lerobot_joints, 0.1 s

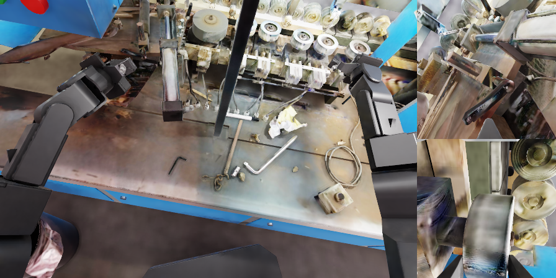R joints -63 37 32 -33 43 13 13, 711 -579 250, 86 -46 -21, 19 -10 98, 32. L joints 70 -35 -59 67 19 -23 -12, 690 182 320, 83 -50 -26, -50 -45 -74, 0. Camera 230 88 766, 42 -16 -89, -18 -98 9
{"right_j1.pos": -62.6, "right_j2.pos": 37.2, "right_j3.pos": 31.8, "right_j4.pos": -33.1, "right_j5.pos": 42.8, "right_j6.pos": 13.4, "right_j7.pos": 13.0, "right_grip.pos": 32, "left_j1.pos": 69.7, "left_j2.pos": -35.1, "left_j3.pos": -58.7, "left_j4.pos": 67.5, "left_j5.pos": 19.1, "left_j6.pos": -23.3, "left_j7.pos": -12.4, "left_grip.pos": 0}

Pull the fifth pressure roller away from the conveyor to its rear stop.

{"right_j1.pos": -62.0, "right_j2.pos": 37.0, "right_j3.pos": 31.5, "right_j4.pos": -33.2, "right_j5.pos": 42.4, "right_j6.pos": 12.8, "right_j7.pos": 12.6, "right_grip.pos": 57, "left_j1.pos": 69.7, "left_j2.pos": -35.1, "left_j3.pos": -58.7, "left_j4.pos": 67.5, "left_j5.pos": 19.1, "left_j6.pos": -23.3, "left_j7.pos": -12.4, "left_grip.pos": 0}
